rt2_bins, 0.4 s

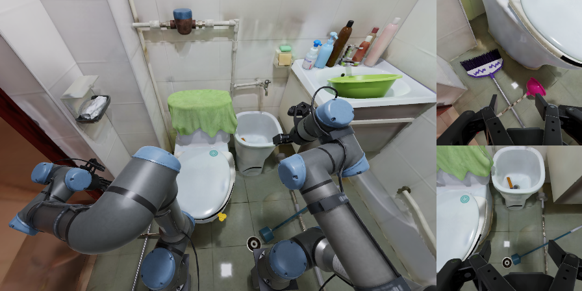R 370 -287 817, 48 1 -88, 1 -100 0, 88. L 365 508 563, 31 -36 -88, -60 -79 11, 62. Camera -118 26 1369, 67 -4 -74, -6 -100 0

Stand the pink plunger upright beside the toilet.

0 128 128 128 128 128 128 0 118 182 60 121 122 86 70
